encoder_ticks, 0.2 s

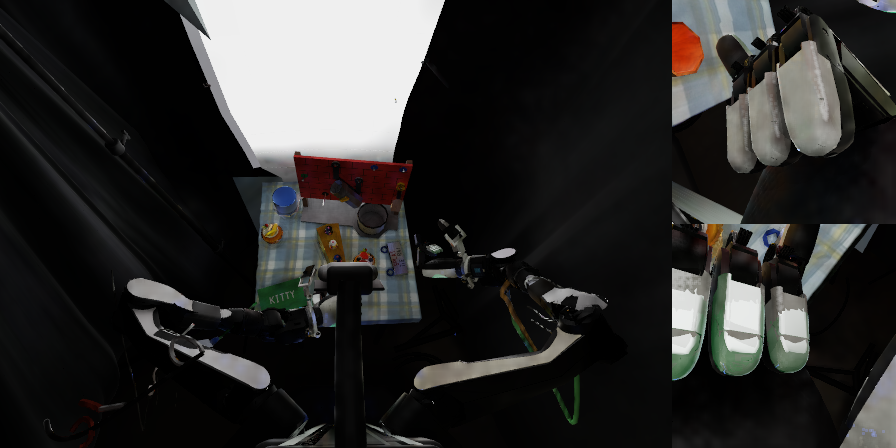R joints -58 -31 59 -75 50 -131, 430 -244 167, 93 1 -37, 25 -74 62, 58, tips 48 120 71, 59 42 84, 27 85 -5, 45 78 -12, 57 81 -32. L joints 49 -55 20 0 -28 150, 278 13 107, 39 -11 -91, -1 -99 12, 61, tips 35 -116 75, 39 -32 84, 18 -76 6, 34 -76 -8, 48 -75 -21. Camera -30 3 1076, 47 2 -88, 1 -100 -1
1383,1692,2717,1193,2612,553,58,48,120,71,59,42,84,27,85,-5,45,78,-12,57,81,-32,2603,1423,2271,2043,1731,3755,61,35,-116,75,39,-32,84,18,-76,6,34,-76,-8,48,-75,-21

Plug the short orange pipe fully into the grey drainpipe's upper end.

1302,1714,2727,1263,2649,502,63,48,120,71,59,43,84,27,85,-5,45,78,-12,57,81,-32,2664,1373,2301,2109,1665,3773,58,35,-116,75,39,-32,84,18,-76,5,34,-76,-8,48,-75,-21
